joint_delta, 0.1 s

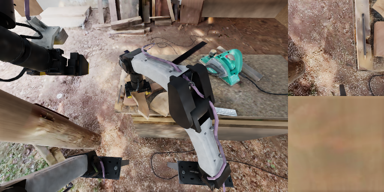R joints 40 134 117 -73 0 25, 348 67 55, 0 1 -100, 27 -96 -1, 80. L joints 13 76 98 -83 7 10, 274 270 309, 48 -1 -88, 1 -100 2, 94. Camera 40 9 545, 52 5 -85, 5 -100 -3

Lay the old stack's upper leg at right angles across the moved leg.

R501501483504502501459
